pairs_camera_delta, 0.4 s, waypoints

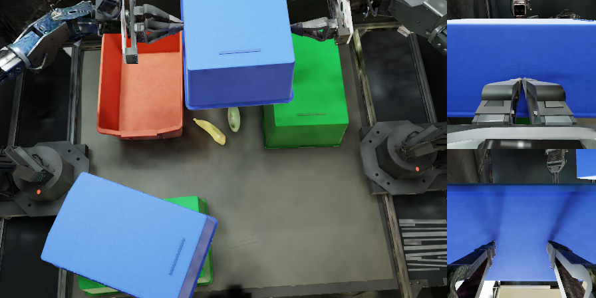R 131 -270 780, -100 8 2, 7 95 -30, 62. L -90 -246 782, 99 -5 11, 8 95 -30, 0. Camera 1061, -1 -31 -95

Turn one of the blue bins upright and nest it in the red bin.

R: position x=-27 y=+13 z=-18 rotation rx=-19.1 ry=-0.5 rz=-2.9 grip=+1 | L: position x=+5 y=+14 z=-12 rotation rx=-20.9 ry=+7.9 rz=+0.4
